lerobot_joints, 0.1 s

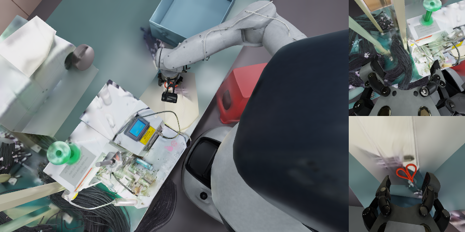R joints -21 -50 1 -83 -57 -57 51, 414 -199 45, 0 3 -100, 93 37 1, 86. L joints 101 -53 -145 -120 11 -32 -80, 357 450 373, 76 -30 -57, -38 -92 -1, 121. Camera 227 76 975, 9 -15 -98, -86 -51 0
{"right_j1.pos": -20.7, "right_j2.pos": -50.0, "right_j3.pos": 1.4, "right_j4.pos": -83.3, "right_j5.pos": -56.7, "right_j6.pos": -57.2, "right_j7.pos": 51.0, "right_grip.pos": 71, "left_j1.pos": 100.8, "left_j2.pos": -53.0, "left_j3.pos": -144.6, "left_j4.pos": -120.1, "left_j5.pos": 11.4, "left_j6.pos": -32.4, "left_j7.pos": -80.1, "left_grip.pos": 100}

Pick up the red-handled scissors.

{"right_j1.pos": -1.7, "right_j2.pos": -52.4, "right_j3.pos": -25.5, "right_j4.pos": -83.5, "right_j5.pos": -79.7, "right_j6.pos": -57.2, "right_j7.pos": 15.7, "right_grip.pos": 70, "left_j1.pos": 100.8, "left_j2.pos": -53.0, "left_j3.pos": -144.6, "left_j4.pos": -120.1, "left_j5.pos": 11.4, "left_j6.pos": -32.4, "left_j7.pos": -80.1, "left_grip.pos": 100}
